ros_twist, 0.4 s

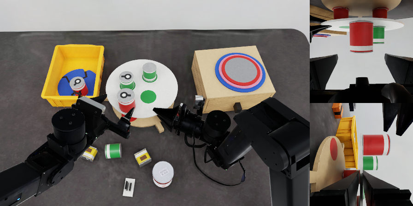R 357 -6 100, 46 89 0, 3 -2 100, 4. L 341 99 169, 82 -48 -32, 50 86 1, 83. Camera 6 -3 734, 51 0 -86, -1 -100 -1

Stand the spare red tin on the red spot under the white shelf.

right_twist: {linear: {x: 0.000, y: 0.000, z: 0.000}, angular: {x: 0.00, y: 0.00, z: 0.00}}
right_gripper: {position: 0.000}
left_twist: {linear: {x: 0.032, y: -0.017, z: -0.043}, angular: {x: -0.02, y: -0.02, z: -0.02}}
left_gripper: {position: 0.083}
